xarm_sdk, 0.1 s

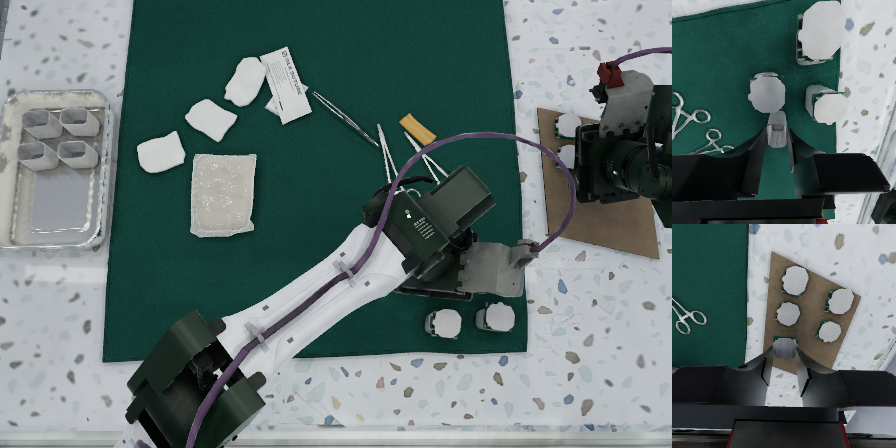R 418 -331 58, 48 9 -87, 16 -99 -1, 34. L 287 -97 42, -9 -38 -92, -98 17 3, 30. Camera 160 8 843, 24 2 -97, 0 -100 -2
right.set_servo_cartesian([417.9, -331.4, 57.8, -179.4, -29.4, 9.1])
right.set_gripper_position(332)
left.set_servo_cartesian([286.5, -96.7, 42.0, 178.4, -23.0, -99.4])
left.set_gripper_position(299)

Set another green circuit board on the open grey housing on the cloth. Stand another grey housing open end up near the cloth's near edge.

right.set_servo_cartesian([417.9, -331.2, 57.7, -179.4, -29.4, 9.1])
right.set_gripper_position(222)
left.set_servo_cartesian([290.4, -99.5, 43.9, 179.6, -23.2, -99.5])
left.set_gripper_position(533)
